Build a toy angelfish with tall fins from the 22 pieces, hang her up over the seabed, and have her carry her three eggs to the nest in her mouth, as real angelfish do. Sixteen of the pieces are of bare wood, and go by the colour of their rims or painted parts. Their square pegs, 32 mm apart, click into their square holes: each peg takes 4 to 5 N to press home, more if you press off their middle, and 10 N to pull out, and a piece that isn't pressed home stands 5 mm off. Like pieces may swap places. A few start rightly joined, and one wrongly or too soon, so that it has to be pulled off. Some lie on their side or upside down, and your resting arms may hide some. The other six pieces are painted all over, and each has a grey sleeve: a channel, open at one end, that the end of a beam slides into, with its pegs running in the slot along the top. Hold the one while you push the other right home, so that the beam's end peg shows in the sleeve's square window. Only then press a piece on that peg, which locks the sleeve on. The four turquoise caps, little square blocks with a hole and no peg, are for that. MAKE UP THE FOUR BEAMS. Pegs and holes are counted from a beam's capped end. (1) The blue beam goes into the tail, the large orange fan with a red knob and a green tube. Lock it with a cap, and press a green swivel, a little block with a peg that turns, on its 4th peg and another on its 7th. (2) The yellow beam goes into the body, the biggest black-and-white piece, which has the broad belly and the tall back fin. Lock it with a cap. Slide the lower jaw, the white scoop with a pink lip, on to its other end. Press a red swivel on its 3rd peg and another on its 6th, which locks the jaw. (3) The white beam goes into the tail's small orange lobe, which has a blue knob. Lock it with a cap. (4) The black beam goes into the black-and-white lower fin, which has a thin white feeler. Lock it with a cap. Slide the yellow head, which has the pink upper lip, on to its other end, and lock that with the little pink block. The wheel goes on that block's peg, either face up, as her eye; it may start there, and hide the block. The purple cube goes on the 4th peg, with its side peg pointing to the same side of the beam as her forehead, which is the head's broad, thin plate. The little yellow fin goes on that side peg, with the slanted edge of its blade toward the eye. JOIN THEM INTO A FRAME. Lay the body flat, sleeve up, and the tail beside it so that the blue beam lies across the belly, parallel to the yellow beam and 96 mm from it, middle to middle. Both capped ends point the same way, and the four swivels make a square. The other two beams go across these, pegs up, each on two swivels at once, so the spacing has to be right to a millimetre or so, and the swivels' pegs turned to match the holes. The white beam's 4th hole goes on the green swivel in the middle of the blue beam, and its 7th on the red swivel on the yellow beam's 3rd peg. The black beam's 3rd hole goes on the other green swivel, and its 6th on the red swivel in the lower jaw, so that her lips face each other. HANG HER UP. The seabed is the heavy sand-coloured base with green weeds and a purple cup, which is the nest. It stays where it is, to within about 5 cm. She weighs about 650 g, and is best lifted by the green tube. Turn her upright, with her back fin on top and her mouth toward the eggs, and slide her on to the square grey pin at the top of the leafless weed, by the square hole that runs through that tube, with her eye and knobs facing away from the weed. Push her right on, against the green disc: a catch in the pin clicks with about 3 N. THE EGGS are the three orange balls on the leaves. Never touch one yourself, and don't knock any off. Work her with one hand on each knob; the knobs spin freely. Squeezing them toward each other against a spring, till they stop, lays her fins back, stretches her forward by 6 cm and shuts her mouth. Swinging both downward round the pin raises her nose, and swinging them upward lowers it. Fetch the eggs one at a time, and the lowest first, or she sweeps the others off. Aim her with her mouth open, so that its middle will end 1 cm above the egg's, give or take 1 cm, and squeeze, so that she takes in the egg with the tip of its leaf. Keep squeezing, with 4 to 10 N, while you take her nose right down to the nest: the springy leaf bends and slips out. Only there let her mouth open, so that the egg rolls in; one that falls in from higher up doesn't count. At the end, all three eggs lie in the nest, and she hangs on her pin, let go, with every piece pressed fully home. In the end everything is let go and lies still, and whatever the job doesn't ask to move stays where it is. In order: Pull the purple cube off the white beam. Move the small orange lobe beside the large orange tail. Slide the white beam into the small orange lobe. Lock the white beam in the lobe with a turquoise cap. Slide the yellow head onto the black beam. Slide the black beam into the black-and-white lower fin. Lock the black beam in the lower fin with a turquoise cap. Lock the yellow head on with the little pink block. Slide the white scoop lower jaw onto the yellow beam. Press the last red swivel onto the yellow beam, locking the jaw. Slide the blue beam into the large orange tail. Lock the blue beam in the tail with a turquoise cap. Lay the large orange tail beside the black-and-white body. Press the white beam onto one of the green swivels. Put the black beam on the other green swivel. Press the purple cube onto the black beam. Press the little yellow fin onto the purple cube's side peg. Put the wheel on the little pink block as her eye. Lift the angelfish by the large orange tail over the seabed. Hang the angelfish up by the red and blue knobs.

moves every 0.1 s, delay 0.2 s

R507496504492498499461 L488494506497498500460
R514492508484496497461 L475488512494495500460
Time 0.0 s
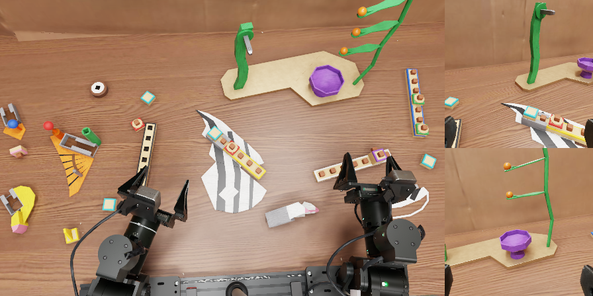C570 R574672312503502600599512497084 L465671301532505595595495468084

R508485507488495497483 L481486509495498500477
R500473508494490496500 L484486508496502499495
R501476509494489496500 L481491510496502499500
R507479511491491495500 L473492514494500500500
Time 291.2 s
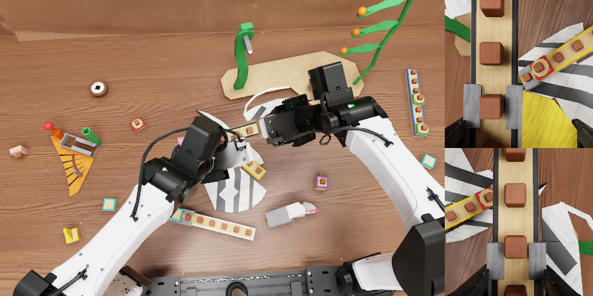C570 R523681334442578526474452584038 L493683320530578555528548417074

R494497496 L505498501
R494497496 L505498501
R494497496 L505498501
R494497496 L505498501
R494497496 L505498501
R494497496 L505498501
R494497496 L505497501500500500490
R495497496 L505496500500499502490
R495497496 L505495499500498503490
R495497496 L505495499500498504490
R494497496 L505499500501498500490
R494497496 L505502500502498497490
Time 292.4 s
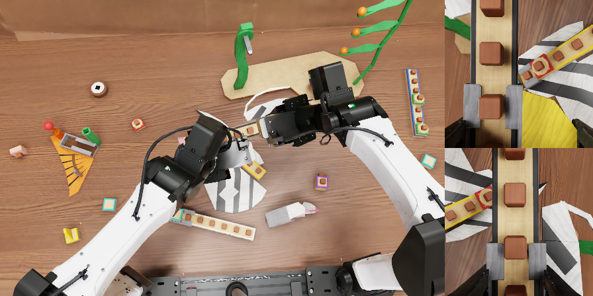C570 R524681335442578526474452584038 L493682319526579555528549417074

R494497496 L505505500502498495490
R493497495 L505507499502498493490
R490497493499497503490 L504505500502500493490
R486495491498496505490 L503502501501503493490
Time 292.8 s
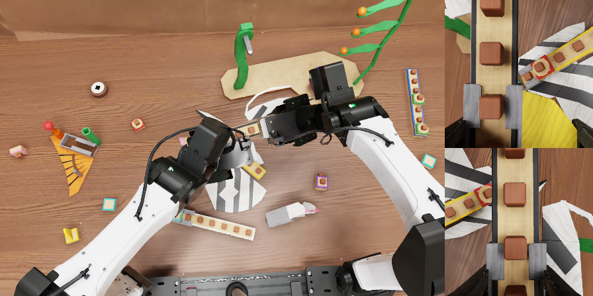C570 R525681335444578527473452583038 L494683320527578557529550418074

R486496491497496505490 L499501502501505495490
R486496491497496505490 L499501503501507495490
R488496492498497505490 L497500502501506498490
R491497493498497504490 L496498501500504502490
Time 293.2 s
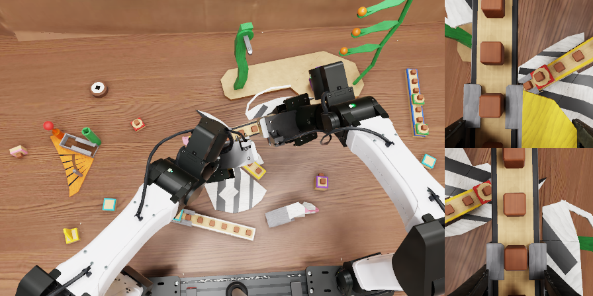C570 R525681335444578528474452584038 L496683321533576556528549418074

R491497493499497503490 L495497501499503504490
R491497493499497503490 L493496501498503506490
R492497494499497502490 L495499501499501504490
R493498494500496502490 L497501500501500502490
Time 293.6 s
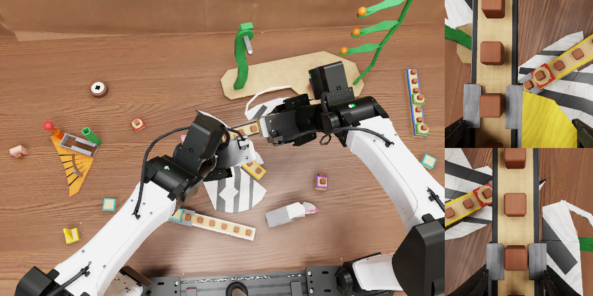C570 R524681335443578527475453585038 L495682321532578554526548416074

R493498495500496501490 L498503499501498501490
R494498495500496501490 L498504498501497500490
R493498495500496501490 L498504498
R493498495500496502490 L498505498
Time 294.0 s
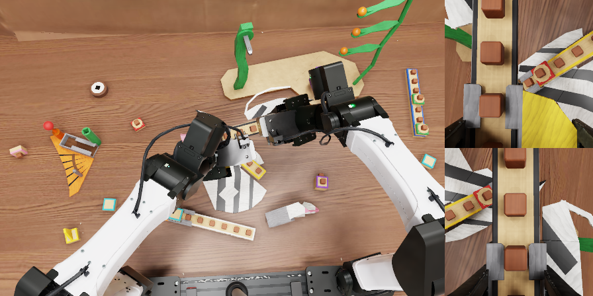C570 R524681335443578527475453585038 L495681321531578555526548416074

R493498495500496502490 L499505498
R493498494500496502490 L499504499
R493498494500496502490 L499504499
R493498494500496502490 L498504499
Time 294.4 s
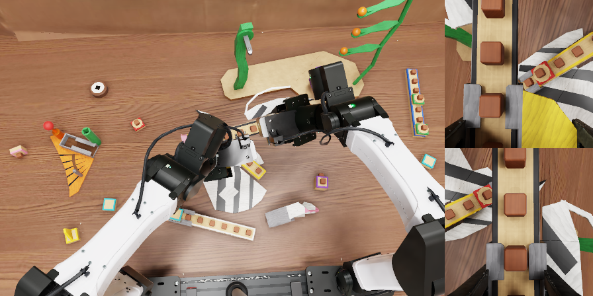C570 R524681335443578527475453584038 L495681320530578555526549417074

R493498494500496502490 L498504499
R493498494500496502490 L499504499
R493498494500496502490 L498504499
R493498494500496502490 L497504498
R493498494500497502490 L497504498
R493498495500497502490 L497504498
R494498495499497502490 L497504498
R494498495499497502490 L497504498
R493498495499497502490 L497504498
R493498495499497502490 L497503499
R493498495499497502490 L497502499
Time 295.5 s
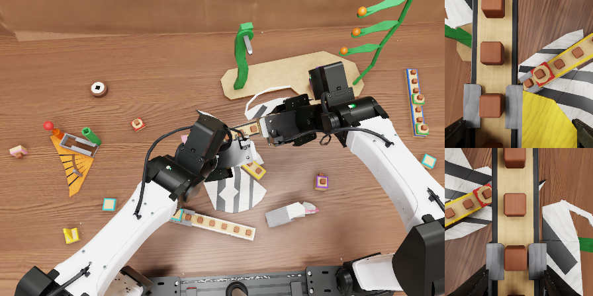C570 R524681335443578527474452584038 L495682320531577556527549417074

R493497495499497502490 L497502499
R494498495499498502490 L497502499
R494497495499498502490 L497502499
R494498495499498502490 L497502499
R494498495499498502490 L497502500
R494498495499498502490 L498502500
R495497496499498502490 L498502500
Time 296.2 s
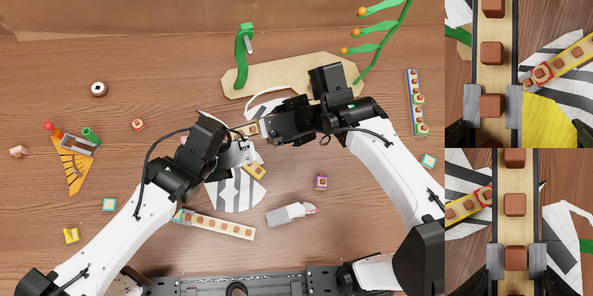C570 R524681335443578527474452584038 L495682320531577556528549417074

R495497496499498502490 L498502500
R494497496499498502490 L498502500
R495497496499498502490 L498502500
R495497496499498502490 L498502500
R495497496499498502490 L498502501
R495497496499498502490 L498502500
R495497496499498502490 L498501500
R495497496499498502490 L498501501500500501522
R495497496499498502490 L498501501500500501522
R495497497 L498501501500499501518
R507500503 L486501509501493503500
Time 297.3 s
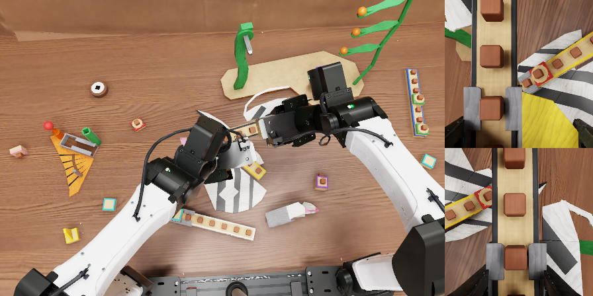C570 R520680332439576523471452583038 L499682317537577552523547415093

R511501506501504497490 L481501512502491505500
R512502507501505496490 L480501513503490505500
R513502507501505496490 L480501514503490505500
R513503507501505496490 L479501514503490505500
